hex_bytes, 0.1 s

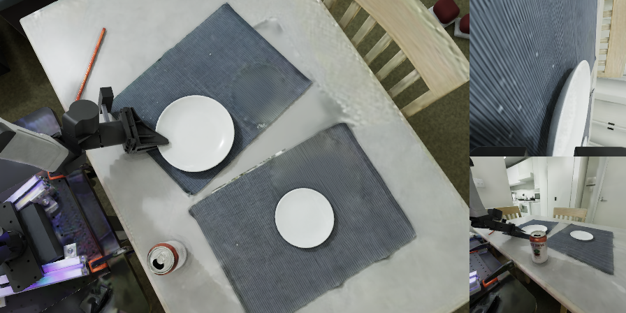R -187 815 198, 86 44 28, 42 -90 13, 8. Camera 836, -1 98 20, 100 1 0

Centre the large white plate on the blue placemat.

7FE82D7E67A98017FEFFF
